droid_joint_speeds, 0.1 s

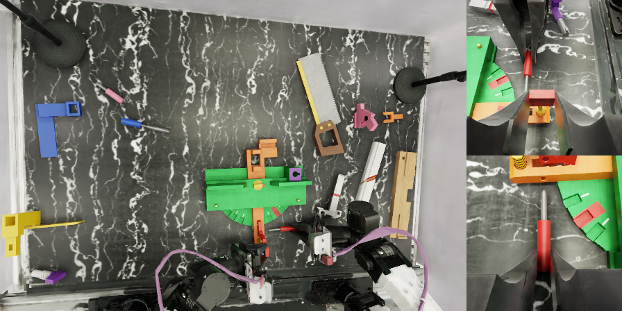R joints 12 89 32 -18 -59 -70, 207 -127 19, -5 86 -50, 100 5 -3, 13. L joints -45 86 22 48 40 11, 174 -20 93, 6 -98 -21, -100 -6 0, 25. Camera 458 179 723, -6 -18 -98, 2 -98 18

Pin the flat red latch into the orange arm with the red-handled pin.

[0.00, 0.00, 0.00, 0.00, 0.00, 0.00, 1.00, 0.00, 0.02, 0.00, 0.00, -0.01, 0.00, 1.00]
